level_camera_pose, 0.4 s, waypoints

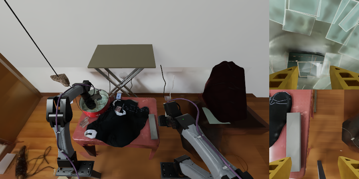R 188 681 333, -1 87 49, 100 0 3, 61. L -365 800 527, 5 100 4, 58 0 -81, 39. Camera 830, -1 75 66, 100 2 0
R547670333499587549600500503061 L409700382505600504558500419039

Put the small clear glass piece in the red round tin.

R547670333499587549600500503062 L409701382507600504558499418034
